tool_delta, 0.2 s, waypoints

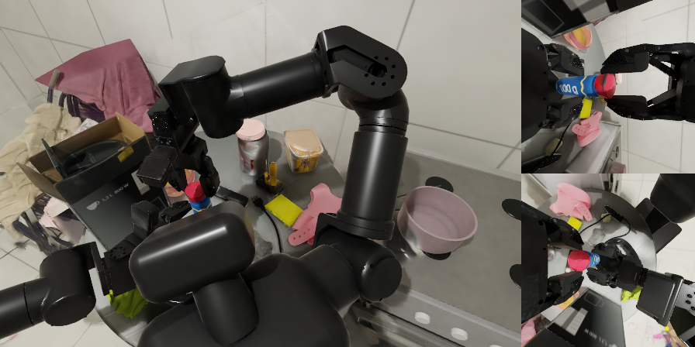R -166 543 445, 0 100 1, -97 0 25, 49. L -167 616 441, 48 32 82, 86 0 -50, 52. Camera 808, -1 73 68, 100 1 0

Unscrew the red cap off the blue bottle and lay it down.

R501499501500501464458 L501498500501501500459
